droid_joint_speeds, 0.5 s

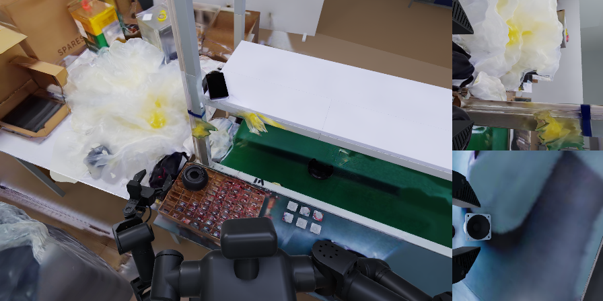R joints -63 -141 114 -160 86 -23 34, 135 -356 57, 40 -5 -91, 17 99 2, 56. L joints 3 14 34 -144 7 62 -43, 485 337 250, 93 -26 -26, -28 -96 -3, 108. Camera -156 47 1299, 57 -1 -82, -5 -100 -2

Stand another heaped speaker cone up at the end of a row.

[-0.39, -0.20, 1.25, 0.25, 1.42, 0.65, -0.18, 0.48, 0.00, 0.00, 0.00, 0.00, 0.00, 0.00, 0.00, 0.00]
